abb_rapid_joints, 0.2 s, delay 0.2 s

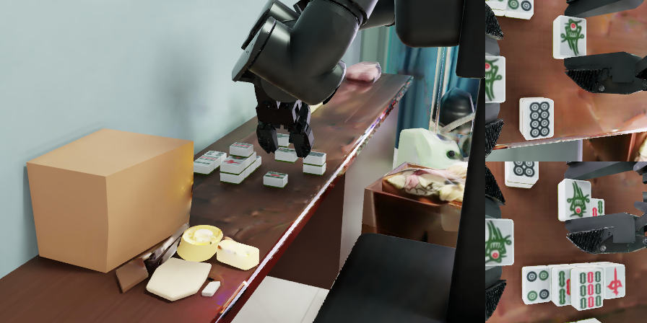R joints -15 -51 48 -122 5 43 52, 297 -110 62, 0 48 -88, 100 0 0, 45. L joints -25 35 -68 -126 -3 66 -40, 249 -25 61, 0 -48 -88, -100 -1 0, 45. Camera -135 1104 478, 38 -86 -35, -92 -40 0
T_ROB_R: MoveAbsJ [-14.9,-51.2,48.4,-122.4,4.6,43.1,52.2], vmax, fine, tool0;
T_ROB_R: g_MoveTo 44.9;
T_ROB_L: MoveAbsJ [-25.1,34.7,-67.8,-126.0,-2.8,66.0,-40.3], vmax, fine, tool0;
T_ROB_L: g_MoveTo 45.0;

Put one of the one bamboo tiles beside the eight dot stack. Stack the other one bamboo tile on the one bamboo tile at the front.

T_ROB_R: MoveAbsJ [-3.7,-59.3,45.2,-130.0,2.4,40.5,44.8], vmax, fine, tool0;
T_ROB_R: g_MoveTo 32.6;
T_ROB_L: MoveAbsJ [-24.6,34.0,-68.4,-128.4,-3.3,68.7,-39.5], vmax, fine, tool0;
T_ROB_L: g_MoveTo 32.9;
